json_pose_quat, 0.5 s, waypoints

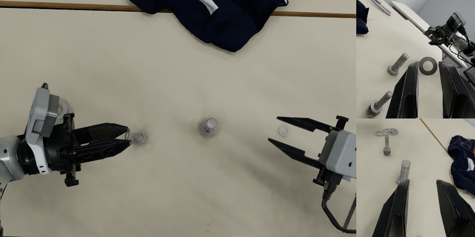R 293 -134 115, 40 88 -26, 91 -37 17, 26. L 290 87 134, 18 -98 -2, -74 -15 66, 18. Camera 241 10 683, 13 0 -99, -3 -100 0
{"right": {"position": [0.293, -0.134, 0.115], "rotation": [0.279, -0.628, -0.487, -0.539], "gripper": 0.026}, "left": {"position": [0.290, 0.087, 0.134], "rotation": [0.608, 0.674, -0.237, 0.347], "gripper": 0.018}}

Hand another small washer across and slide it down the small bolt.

{"right": {"position": [0.301, -0.173, 0.054], "rotation": [0.210, -0.752, -0.480, -0.399], "gripper": 0.025}, "left": {"position": [0.281, 0.112, 0.087], "rotation": [0.449, 0.700, -0.336, 0.443], "gripper": 0.000}}
